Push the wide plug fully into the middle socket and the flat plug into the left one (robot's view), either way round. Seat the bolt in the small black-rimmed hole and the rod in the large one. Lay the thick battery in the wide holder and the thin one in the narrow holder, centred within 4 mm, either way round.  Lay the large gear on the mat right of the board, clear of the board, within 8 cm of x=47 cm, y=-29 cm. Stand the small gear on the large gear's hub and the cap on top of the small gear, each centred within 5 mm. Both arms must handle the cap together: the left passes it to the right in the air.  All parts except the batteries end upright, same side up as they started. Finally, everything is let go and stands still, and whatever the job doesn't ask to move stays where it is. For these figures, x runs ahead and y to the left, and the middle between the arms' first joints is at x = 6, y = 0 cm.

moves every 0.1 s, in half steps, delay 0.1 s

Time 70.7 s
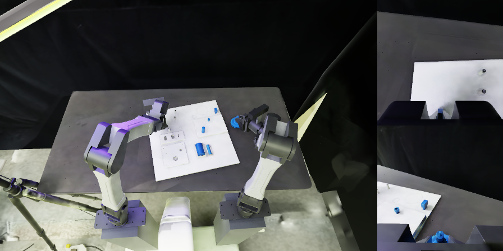C556 R558717408446518582584502554028 L459725401488571569598499518007

R495420489496502496500 L505442486511498493493
R484438500489504493500 L513424473515498487493
R466470519477510492500 L523424446522496478493
R453490530467518487500 L535438425525496472493
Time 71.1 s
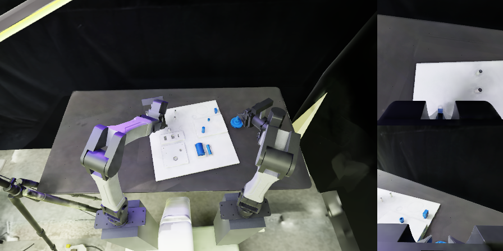C556 R558705407448519583585501553028 L460720399489569571598496518007

R447508533461522484500 L539472423525494470493
R455520534462528482500 L536492437525492468493
R454534540454538478500 L525504468523490474493
R447548547444544475500 L515506491520490480493
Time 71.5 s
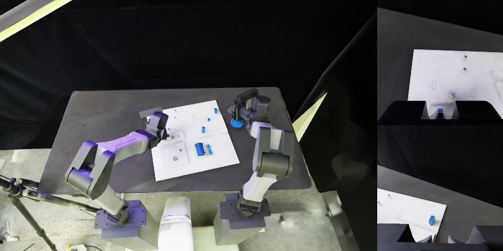C556 R546705413453534581587503549028 L465720385498565576598485516007

R443562549440546474500 L511498511518490484493
R450568539438548474500 L510496517517492488493
R476562518448544477500 L509502515513494491493
R496548504458536480500 L505510509509494495493
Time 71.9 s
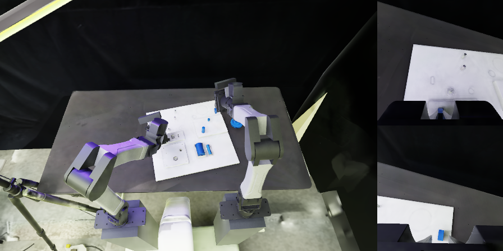C556 R532712423469557576594504535028 L466722384499561580596478517007

R511530489473526485500 L502508502504496496493
R515514487483518488500 L502502502504496496493
R513504489491510491500 L500498502504496496493
R508496497495506493500 L500498500502496496493
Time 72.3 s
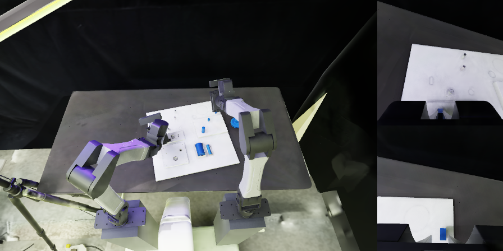C556 R531717423481569570597503524028 L467723385500559580596477517007

R506492501498504496500
R502492502
R502492504
R500494502
